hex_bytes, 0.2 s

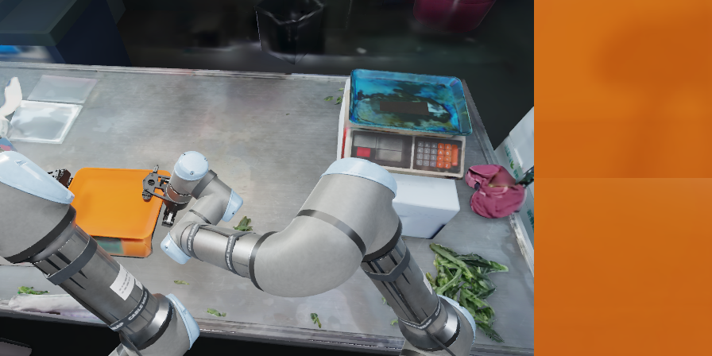R -340 899 479, -45 89 3, 9 1 100, 49. L -613 898 499, 42 91 -4, -9 0 -100, 48. Camera 956, -2 83 56, 100 3 0

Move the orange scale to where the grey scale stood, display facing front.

80A80584680080080071C7C67F481D80080080071C
